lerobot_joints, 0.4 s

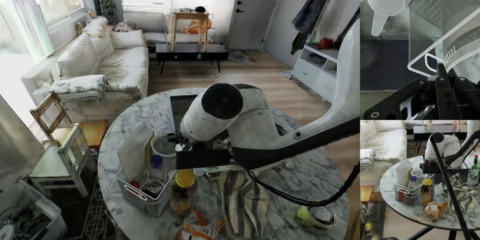R joints 8 24 4 -114 -61 156 95, 680 124 138, 48 -22 -85, 50 86 6, 6. Camera 370 431 585, 58 -53 -62, -65 -76 5
{"j1.pos": 7.8, "j2.pos": 24.0, "j3.pos": 4.3, "j4.pos": -114.4, "j5.pos": -60.6, "j6.pos": 155.9, "j7.pos": 94.9, "grip.pos": 6}

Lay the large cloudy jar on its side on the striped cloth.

{"j1.pos": 7.5, "j2.pos": 24.3, "j3.pos": 4.5, "j4.pos": -114.2, "j5.pos": -59.6, "j6.pos": 156.2, "j7.pos": 93.9, "grip.pos": 0}
